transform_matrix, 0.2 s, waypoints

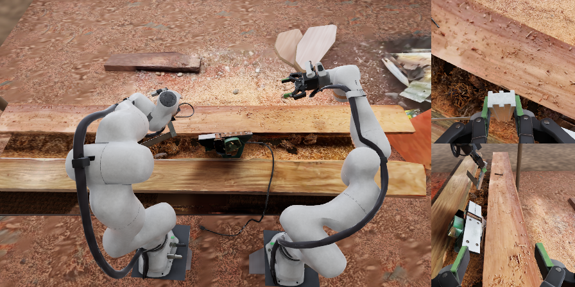R 725 -266 305, -4 93 -36, 100 5 1, 85. L 595 325 185, 36 22 -91, 51 -86 0, 29. Camera -125 41 1246, 48 1 -88, 6 -100 1
right matrix: -0.026 0.999 -0.044 0.725 0.354 0.050 0.934 -0.266 0.935 0.009 -0.355 0.305; gripper: 0.085
left matrix: 0.778 0.514 0.362 0.595 0.464 -0.858 0.219 0.325 0.423 -0.002 -0.906 0.185; gripper: 0.029

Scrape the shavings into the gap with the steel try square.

right matrix: -0.025 0.999 -0.044 0.725 0.355 0.050 0.934 -0.266 0.935 0.008 -0.356 0.305
left matrix: 0.779 0.512 0.362 0.598 0.465 -0.859 0.215 0.324 0.421 0.001 -0.907 0.184; gripper: 0.000
